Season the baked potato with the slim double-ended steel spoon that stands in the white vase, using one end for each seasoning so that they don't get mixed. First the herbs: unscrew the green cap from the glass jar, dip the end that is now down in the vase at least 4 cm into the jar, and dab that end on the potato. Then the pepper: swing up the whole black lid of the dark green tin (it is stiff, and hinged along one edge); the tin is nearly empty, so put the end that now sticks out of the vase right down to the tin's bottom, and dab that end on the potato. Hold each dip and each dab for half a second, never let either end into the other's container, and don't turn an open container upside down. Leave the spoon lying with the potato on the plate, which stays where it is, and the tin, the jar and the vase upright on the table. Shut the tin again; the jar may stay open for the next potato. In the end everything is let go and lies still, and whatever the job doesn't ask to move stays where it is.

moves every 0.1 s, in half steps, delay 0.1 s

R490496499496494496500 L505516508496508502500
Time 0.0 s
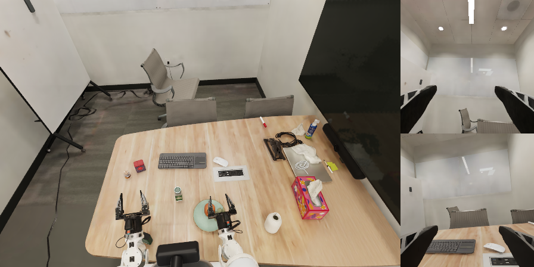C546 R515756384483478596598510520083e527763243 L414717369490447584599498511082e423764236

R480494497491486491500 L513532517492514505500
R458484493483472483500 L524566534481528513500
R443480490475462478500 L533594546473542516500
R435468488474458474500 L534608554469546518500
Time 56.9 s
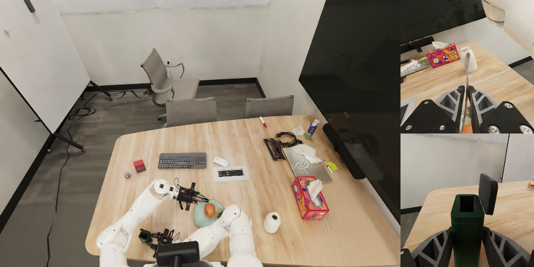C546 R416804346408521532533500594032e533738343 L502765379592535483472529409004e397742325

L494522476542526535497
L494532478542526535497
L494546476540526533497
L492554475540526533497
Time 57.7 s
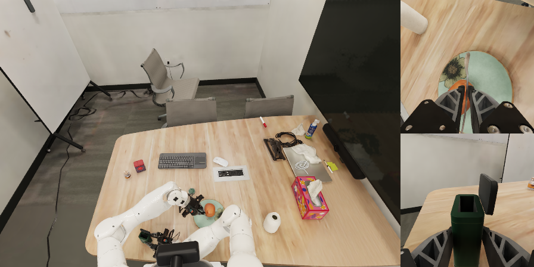C546 R416804346408521532533500594032e533738343 L496789373554584495425545451004e396734329

L501574478521516517497
L505566484508508507497
L502546496
L506526494
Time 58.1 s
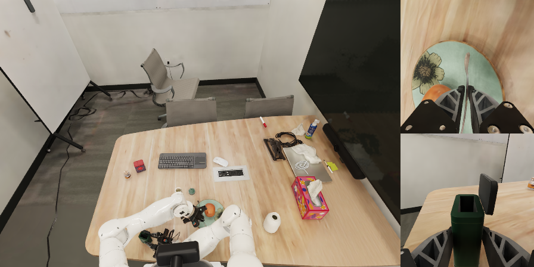C546 R416804346408521532533500594032e533738343 L495804370543590503416541465004e398737328

L506514498
L506514496
L506510498
L506506496
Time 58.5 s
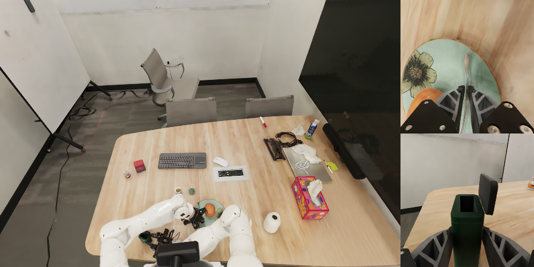C546 R416804346408521532533500594032e533738343 L495808370543590503416541465004e399739328

L504502496500502500515
L504500496498502500515
L504496496498502498511
L504494496
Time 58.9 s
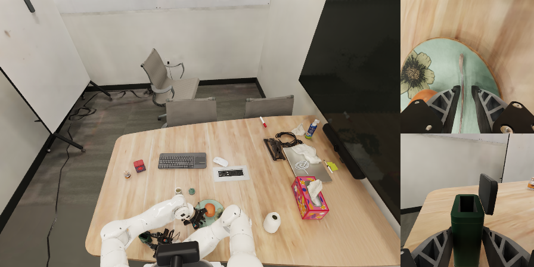C546 R416804346408521532533500594032e533738343 L495809370542591503416541465017e400739328

L504494498
L506496498
L504496498
hold
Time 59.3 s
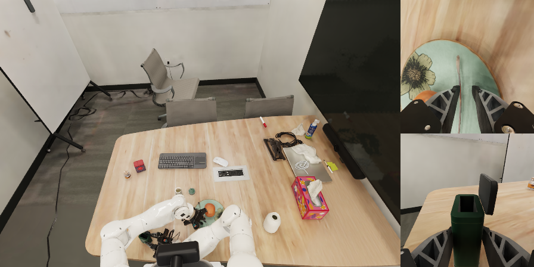C546 R416804346408521532533500594032e533738343 L496809369543590502416541465017e400739328

hold
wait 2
L494488502
L488476499
L478438499502500502506
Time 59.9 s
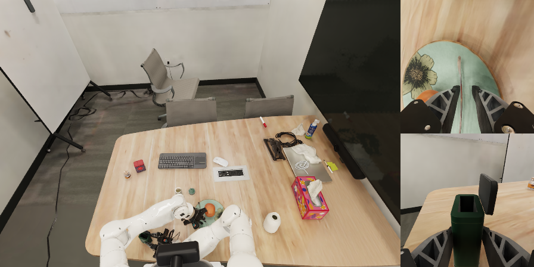C546 R416804346408521532533500594032e533738343 L495807369544590502416541465017e398738328

L472408496502500502506
L436420496502504502500
L397454487502508504500
L377472484502508506493
